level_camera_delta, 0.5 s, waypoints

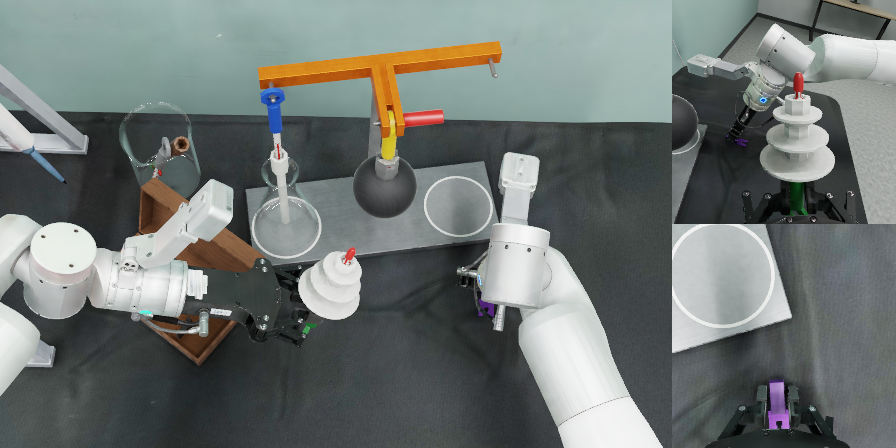R 198 1105 469, 6 94 33, 98 0 -18, 20. L -26 899 356, 94 33 0, 7 -22 -97, 14. Camera 1126, 0 89 45, 100 0 0

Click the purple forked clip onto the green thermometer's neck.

R490430490509494509482 L510506502504500501486
